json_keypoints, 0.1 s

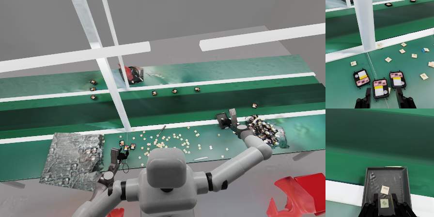R 536 -532 27, 76 13 -63, 17 -99 0, 24. L 344 282 58, 86 -29 -42, -32 -95 0, 46. Camera -179 17 1318, 57 -3 -82, -9 -100 -2
{"right": {"points": [444.4, -548.0, 103.4, 532.1, -510.8, 27.2, 539.5, -553.8, 27.3]}, "left": {"points": [241.2, 316.9, 107.8, 333.7, 250.3, 57.8, 355.1, 312.9, 57.9]}}

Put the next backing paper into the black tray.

{"right": {"points": [443.3, -547.7, 127.5, 531.1, -510.3, 51.5, 538.6, -553.4, 51.5]}, "left": {"points": [241.1, 316.7, 107.8, 333.8, 250.4, 57.9, 355.0, 312.7, 58.0]}}
